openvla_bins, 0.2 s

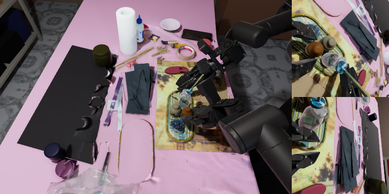R 149 -51 866, -74 51 44, -10 -72 68, 28. L 169 70 780, -38 6 92, 79 -49 36, 53. Camera 723, 0 -58 -81

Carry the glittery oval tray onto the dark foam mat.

128 128 128 128 128 128 63 138 135 110 130 124 125 123
